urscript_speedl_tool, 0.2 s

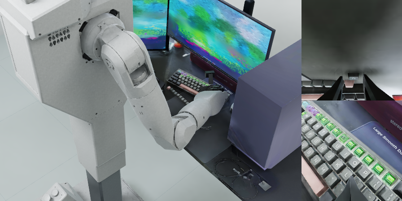R 278 1526 1617, -10 63 77, 99 1 12, 0. L 52 1547 1648, 41 84 36, -67 1 74, 28. Base. Camera 1563, 0 70 71, 100 0 0

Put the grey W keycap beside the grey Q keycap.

speedl(in_tool([0.000, 0.000, 0.000, 0.00, 0.00, 0.00]), a=5) # right
rq_move(255) # right
speedl(in_tool([-0.004, -0.030, -0.042, 0.04, 0.01, 0.03]), a=5) # left
rq_move(172) # left
set_base([0.000, 0.000, 0.00])
